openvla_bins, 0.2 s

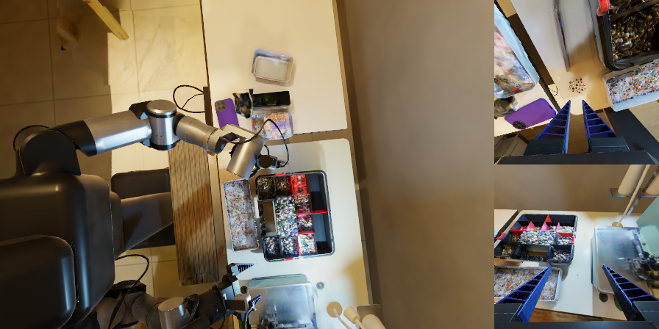R 27 384 859, 79 -15 60, 21 98 -4, 103. L -14 -18 977, 0 5 100, -21 98 -5, 25. Camera 1039, 0 -5 -100

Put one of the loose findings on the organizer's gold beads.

128 128 128 128 128 128 255 119 129 146 129 127 109 43
